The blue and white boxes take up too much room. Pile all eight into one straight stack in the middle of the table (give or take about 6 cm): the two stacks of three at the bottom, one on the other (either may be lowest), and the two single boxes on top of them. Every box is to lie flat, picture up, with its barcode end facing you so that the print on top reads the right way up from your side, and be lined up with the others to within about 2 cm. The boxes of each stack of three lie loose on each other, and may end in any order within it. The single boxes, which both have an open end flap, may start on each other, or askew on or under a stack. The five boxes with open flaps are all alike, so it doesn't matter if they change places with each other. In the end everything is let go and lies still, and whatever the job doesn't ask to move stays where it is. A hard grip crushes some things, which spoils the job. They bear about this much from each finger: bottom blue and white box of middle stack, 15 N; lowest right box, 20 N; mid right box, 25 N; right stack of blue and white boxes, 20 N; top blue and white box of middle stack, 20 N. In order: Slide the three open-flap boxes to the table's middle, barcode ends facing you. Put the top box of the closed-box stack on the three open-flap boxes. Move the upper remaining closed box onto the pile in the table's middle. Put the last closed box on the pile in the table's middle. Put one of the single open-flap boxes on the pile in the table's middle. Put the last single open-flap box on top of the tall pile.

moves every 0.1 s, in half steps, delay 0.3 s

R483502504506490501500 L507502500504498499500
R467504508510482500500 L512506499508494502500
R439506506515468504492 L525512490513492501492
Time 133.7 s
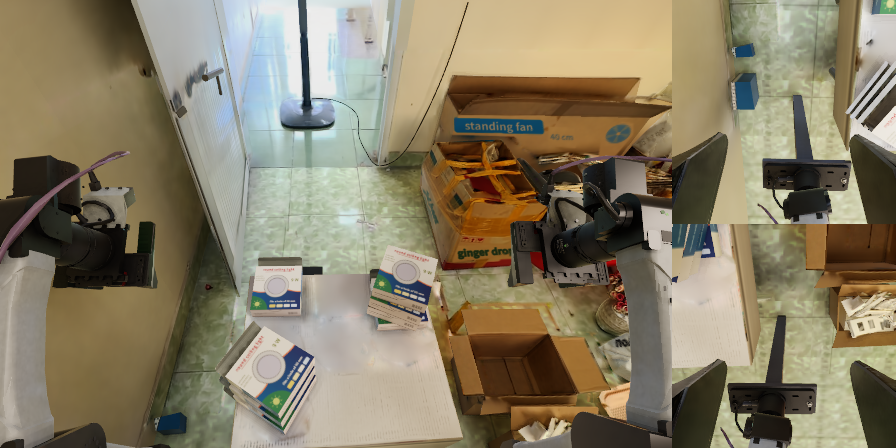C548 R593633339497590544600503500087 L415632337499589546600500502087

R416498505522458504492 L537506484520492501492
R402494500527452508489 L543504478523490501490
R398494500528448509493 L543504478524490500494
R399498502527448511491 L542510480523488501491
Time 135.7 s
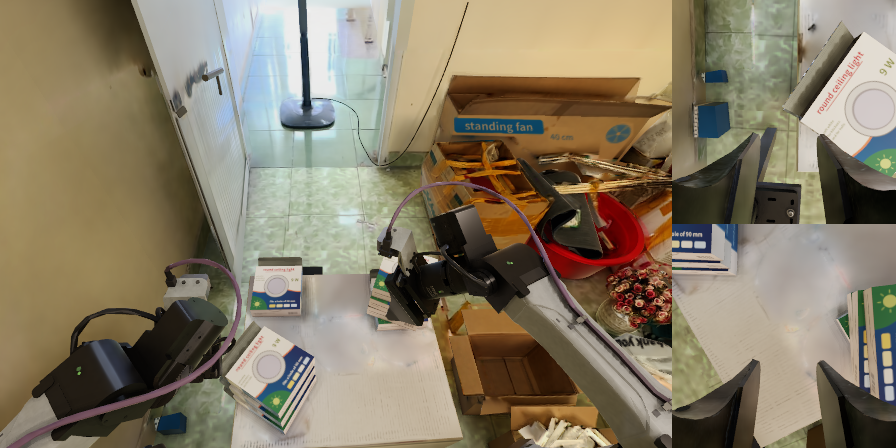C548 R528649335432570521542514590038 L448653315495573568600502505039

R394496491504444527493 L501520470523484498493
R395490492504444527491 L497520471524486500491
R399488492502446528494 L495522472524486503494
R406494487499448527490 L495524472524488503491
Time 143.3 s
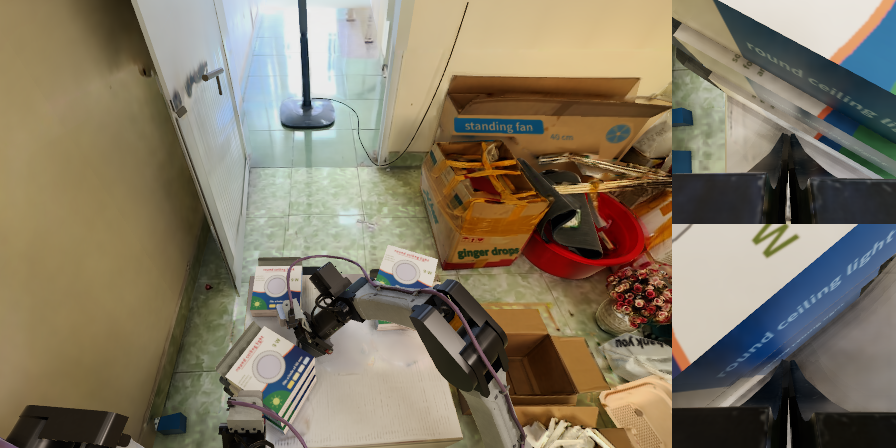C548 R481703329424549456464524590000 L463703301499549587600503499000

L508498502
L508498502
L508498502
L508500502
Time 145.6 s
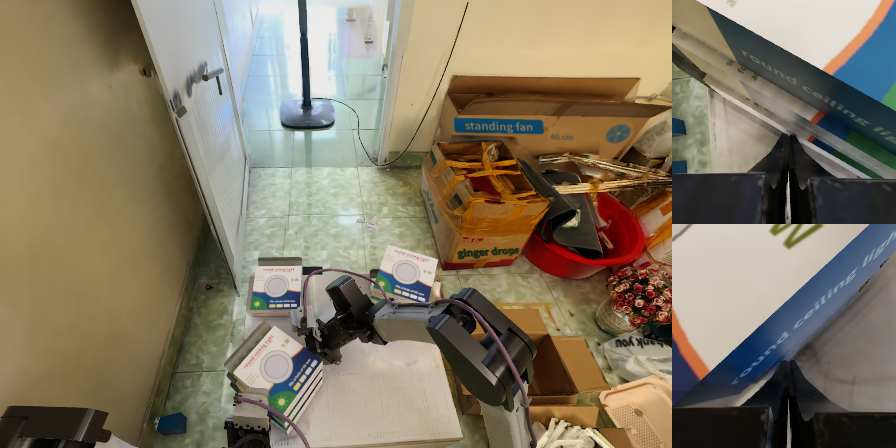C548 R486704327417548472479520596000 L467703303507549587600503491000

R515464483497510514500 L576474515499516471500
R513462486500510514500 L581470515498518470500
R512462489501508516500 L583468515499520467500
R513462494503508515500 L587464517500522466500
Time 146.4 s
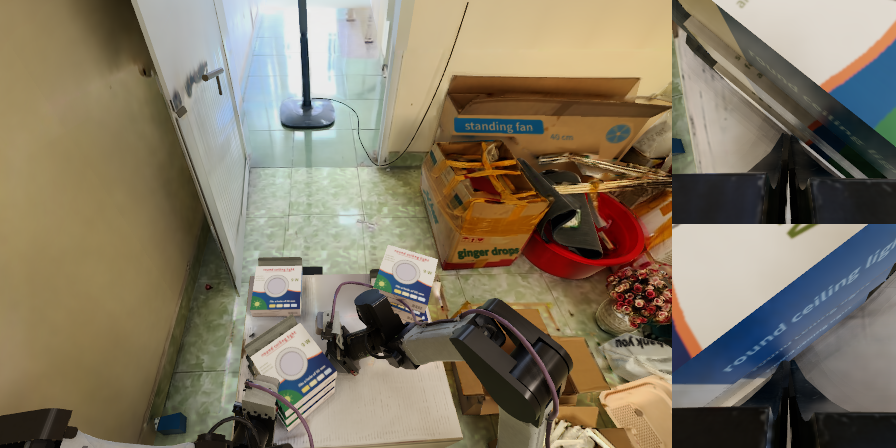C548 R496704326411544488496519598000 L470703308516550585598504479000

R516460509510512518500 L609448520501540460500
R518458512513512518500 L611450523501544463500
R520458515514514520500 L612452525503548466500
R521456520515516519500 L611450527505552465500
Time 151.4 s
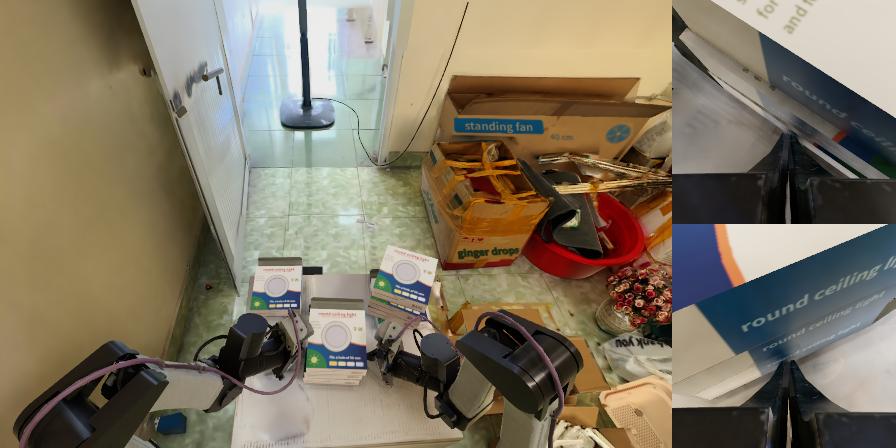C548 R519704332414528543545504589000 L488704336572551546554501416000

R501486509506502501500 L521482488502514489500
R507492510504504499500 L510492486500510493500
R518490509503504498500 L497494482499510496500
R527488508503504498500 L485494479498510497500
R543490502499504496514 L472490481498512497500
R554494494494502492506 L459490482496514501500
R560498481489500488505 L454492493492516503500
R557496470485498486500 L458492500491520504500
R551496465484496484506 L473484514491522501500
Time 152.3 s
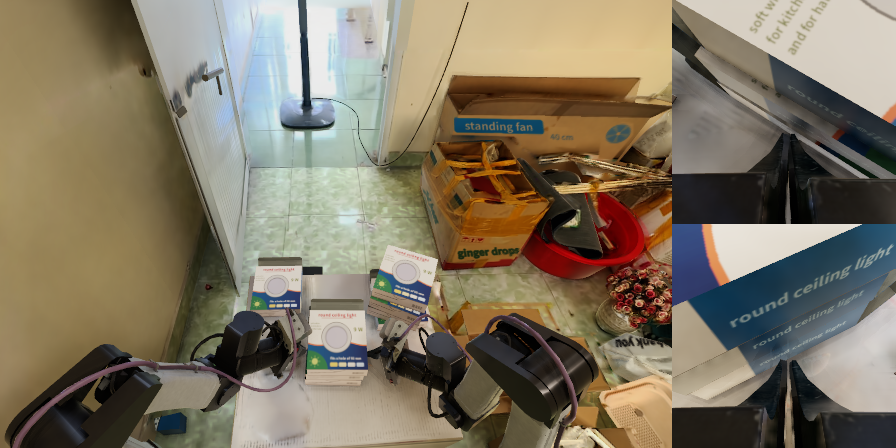C548 R522701333415527545548503588005 L488701336575548545551501414000

R550500463481496484505 L483474521493522500500
R549506461479494483507 L490476517493522500500
R549508461479494483500 L489484512488522501500
R547502465480494485507 L492494510487522502500
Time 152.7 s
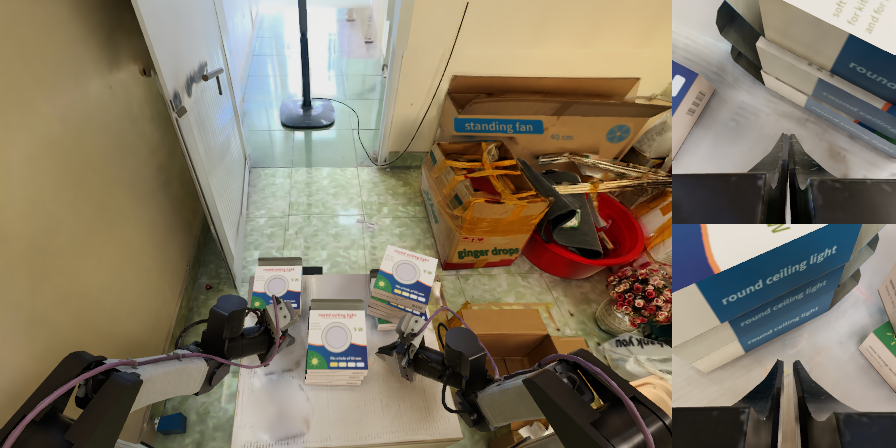C548 R529694332417528547550501587008 L482697342577549541546501411000

R544490472484492487505 L494496512484520501500
R541478479485492489508 L498492511486522500500
R542472480486490490506 L500488514486522500500
R544468479486490490509 L506484515486522500500
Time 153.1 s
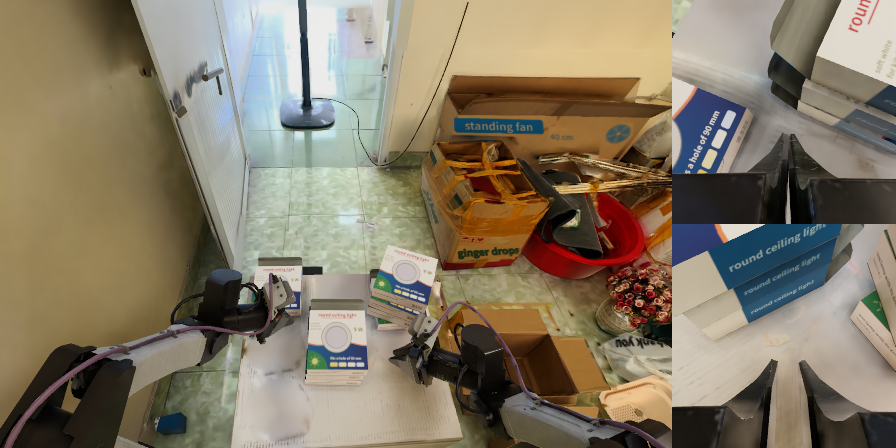C548 R536692329418535546550503587016 L482690349581547536539503408000

R547464477488490489506 L510484515484522499500
R546460478488488489510 L518484512483524500500
R547456480489486491507 L522484511482524498500
R547452487486486490512 L534480510482526498500
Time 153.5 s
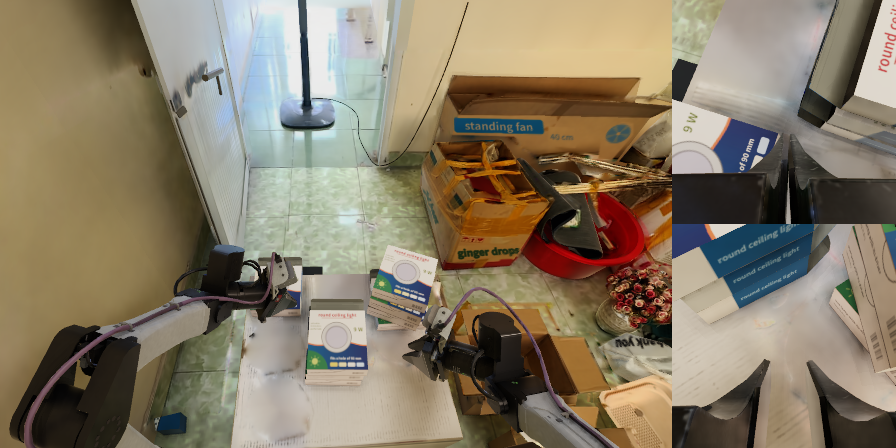C548 R543685329420539545550502586026 L483683357584546529531503405000

R547450494486486490508 L548478506482528498500
R545450508483484490514 L564474502479530498500
R543448519483484490510 L581472495479534498500
R536448531484484491515 L589476487479534498500
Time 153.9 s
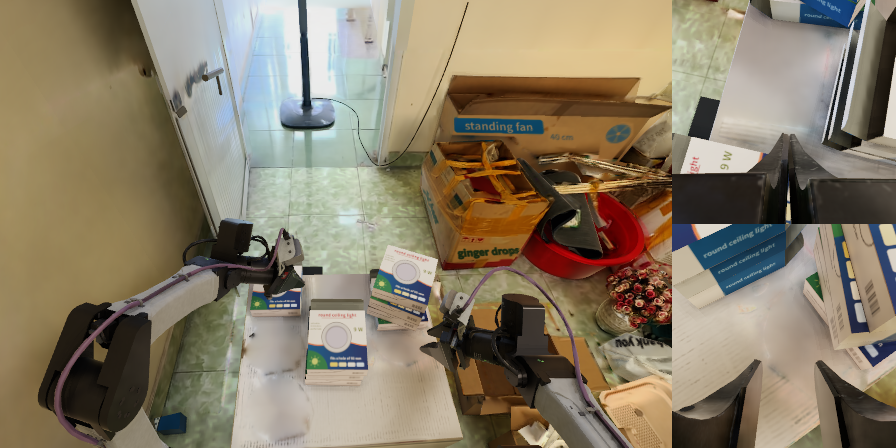C548 R552676332422544545549500587039 L488676366587545521521504402000

R529448538485484493510 L587478486479534498500
R522456538484484494513 L578486483477532499500
R519462538484486494508 L573490483477530499500
R516470533485488496512 L563498478476526500500
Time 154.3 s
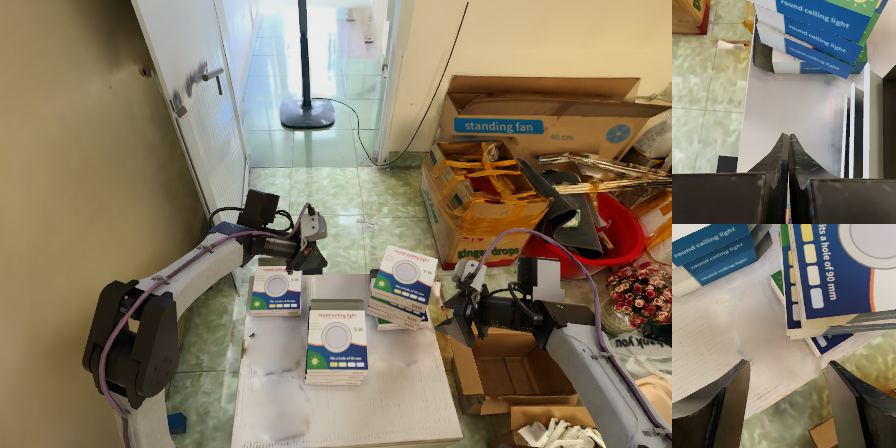C548 R559666342424551540546499589057 L503666372590543508506505400000

R517478532487490495508 L559502476475524503500
R515488529487492495512 L550508477477522502500
R515494529488492494508 L547512480480520502500
R512508521489494495510 L532526480480516502500
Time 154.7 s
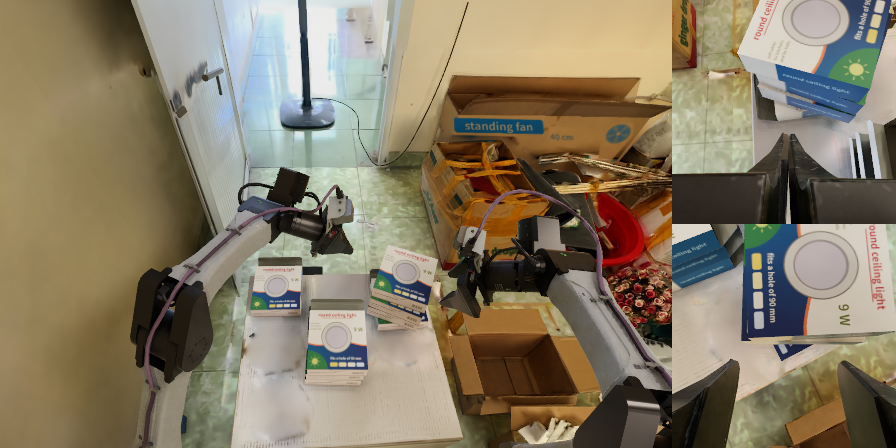C548 R562659353424555534540498592072 L517659376591540496493505400000

R512518514491496497506 L525534483482514503500
R508528497487496499500 L511542480481510504500
R508530490488498501500 L502544479481508504500
R506522488490498500500 L496540476481506504500
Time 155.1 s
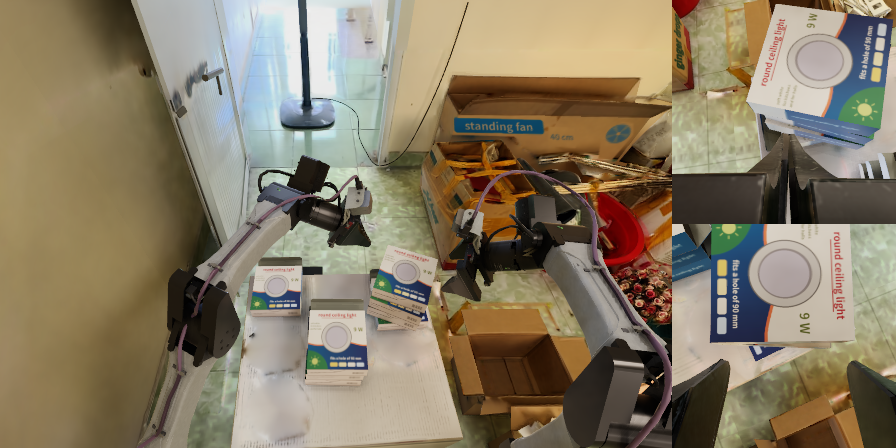C548 R564658361425557532537497593084 L526656378592539489485507401000

R505516487491500501500 L497536478483506504500
R504518485488500501500 L497536478483506504500
R504516485488500501500 L497536478483506504500
R504516485490500502500 L497536478483504504500
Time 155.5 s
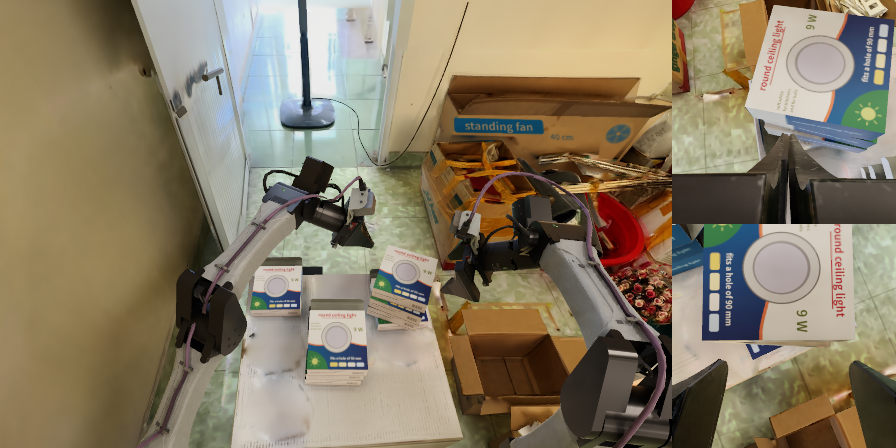C548 R564660362425558531536498593086 L527658378591538487484506402000

R504516485490500502500 L497536478482504505500
R504516485490500502500 L497536478481504504500
R504516485490500502500 L498530480483504504500
R504516485490500502500 L498530480483504504500
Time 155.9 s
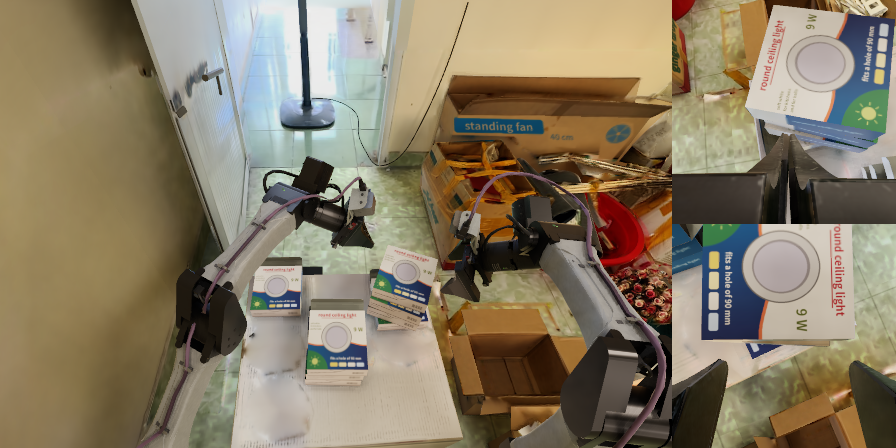C548 R564660362425559531536498593086 L527658378591539487483506402000

R504516485490500502500 L498530480483504504500
R503514486490498502500 L496530481483504504500
R501512487491498501500 L496530481483504504500
R500508490492498503500 L496530481483504504500
R500502490 L496530481483504504500
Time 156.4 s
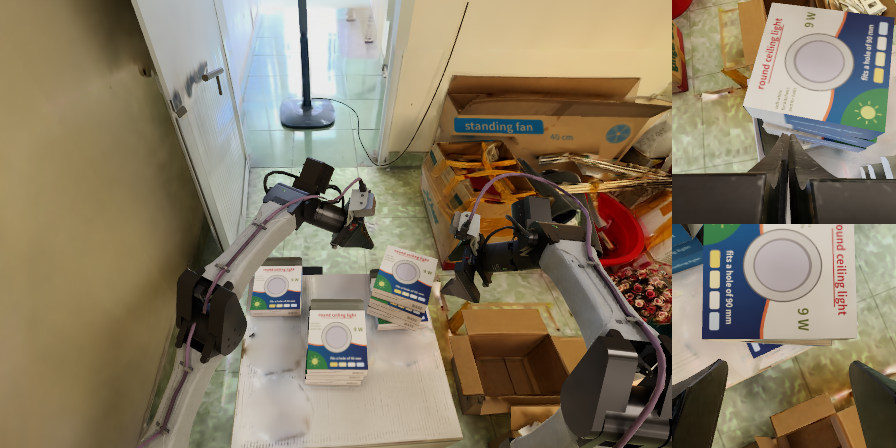C548 R564661361425559530536498593086 L527658378591539487483506402000

R502502492 L496530481483504504500
R502502492 L497528482485504503500
R500502493 L498524487488504501500
R500500493 L498516490491502501500
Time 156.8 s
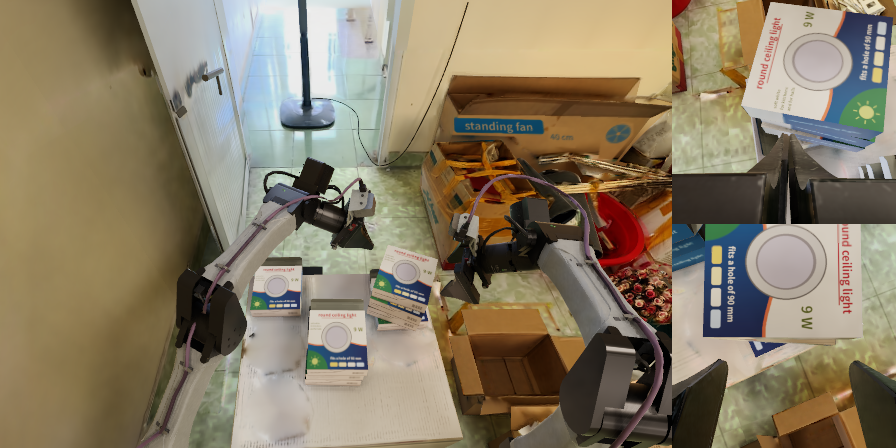C548 R564662361425559529535499594086 L527659377591539486483504402000

R500500493 L499512491494502502500
R500500493 L497514492
R500500493 L498512494
R500500493 L499512496
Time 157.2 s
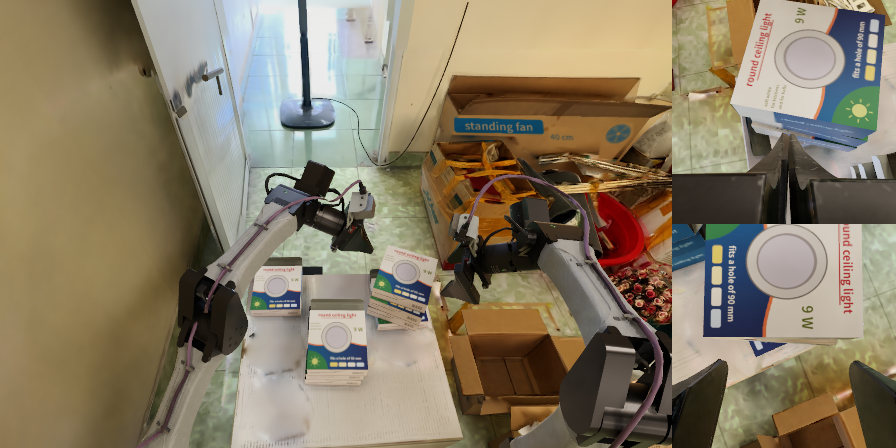C548 R564662361425559529535499594086 L527660376591539484482501402000

R501500494 L499510496
R501498497 L499506496
R499496498 L501504497
R497494499 L499504496
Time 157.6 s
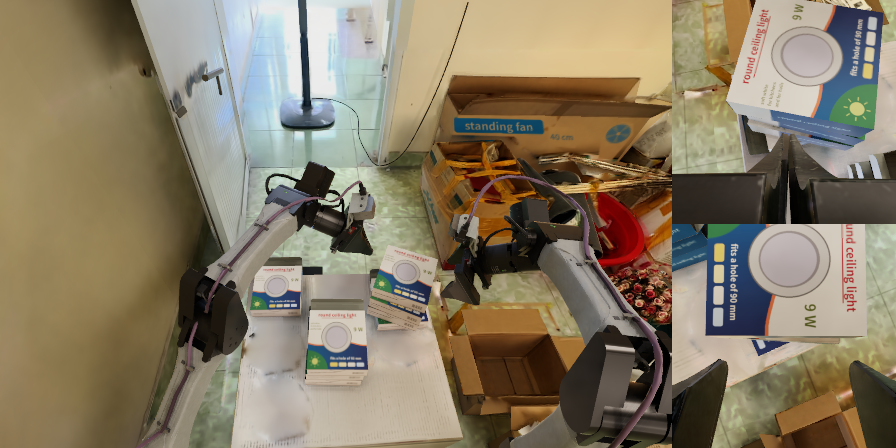C548 R564662360425560528535501594086 L527661376590539483482499402000

R497494499 L499504496
R497512509506500501500 L506522501503502498500
R497530517507502500500 L511538505505502497500
R494548516506502501500 L514552503505502497500
R494550519507502500500 L517542503508502494500
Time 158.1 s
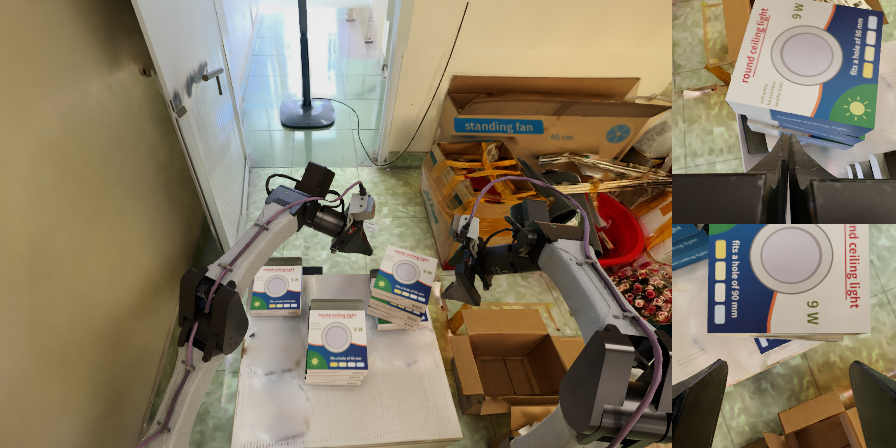C548 R564663360425560527535502593086 L527662376590539483482498402000

R492538520507502500500 L515522504510500493500
R492528520507502500500 L513506505512500492500
R491520518507502500500 L512492506512498492500
R488518518507500500500 L511484505510498493500
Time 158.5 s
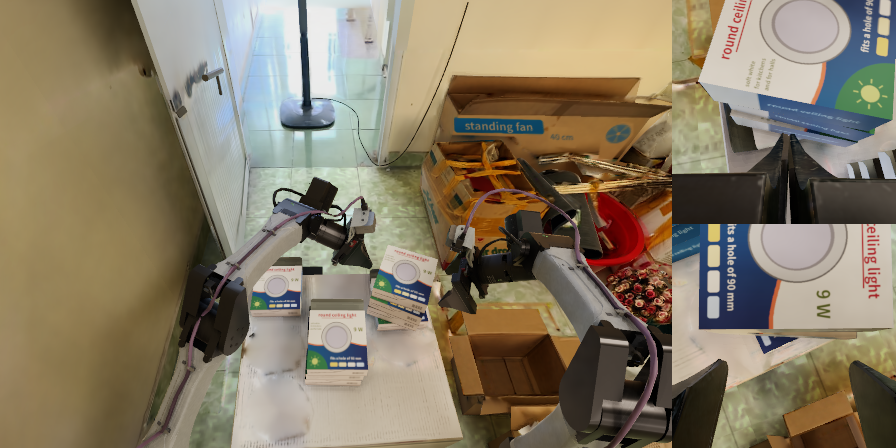C548 R564671359425560526536504593086 L528674374589540480481494402000

R487512516 L511476502508498494500
R487508516 L511468502510498493500
R486502515 L511468502509498496500
R486502515 L511468502509498496500
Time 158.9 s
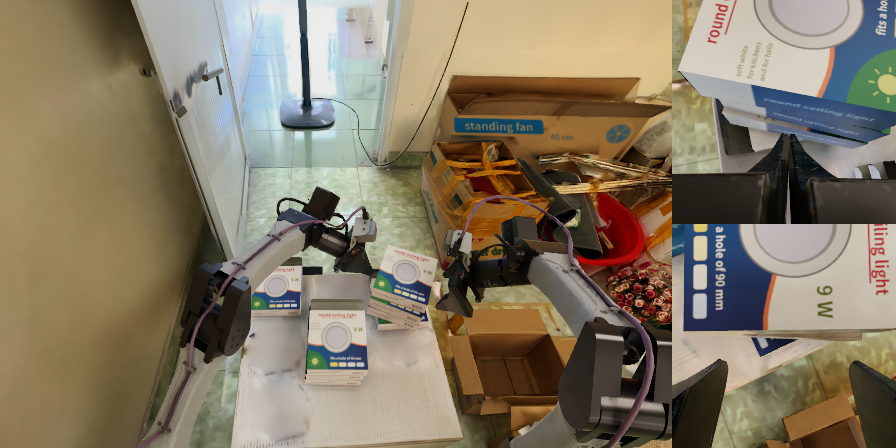C548 R564674359424560527536504593086 L529679374589540480481494402000

R485502513 L511464502509498496500
R487502514 L511464505509496496500
R486502512 L511464505509496496500
R486500515 L511464505509498496500
